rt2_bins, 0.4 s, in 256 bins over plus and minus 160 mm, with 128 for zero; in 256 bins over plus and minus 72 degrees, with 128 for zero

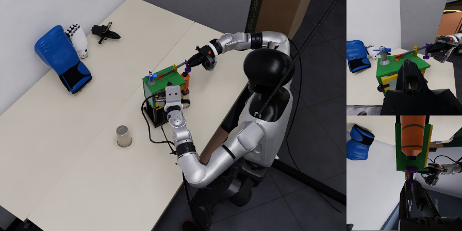R 326 -77 239, 48 86 -17, -87 49 -1, 9. L 332 54 248, 63 -78 0, -78 -63 0, 0. Camera -96 729 1237, 29 -48 -83, -85 -52 0

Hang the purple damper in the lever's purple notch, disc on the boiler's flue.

0 129 129 128 128 128 128 255 128 128 128 128 128 128 255
